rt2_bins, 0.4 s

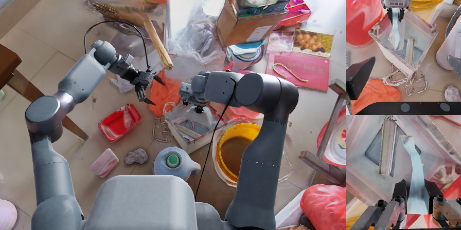R 531 -159 251, 8 -4 -100, 96 -25 9, 21. L 559 18 350, -26 -72 -64, -94 34 0, 101. Camera 39 -39 1431, 37 0 -93, 1 -100 0

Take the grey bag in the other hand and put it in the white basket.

0 128 128 84 128 128 127 220 128 128 128 128 128 128 1
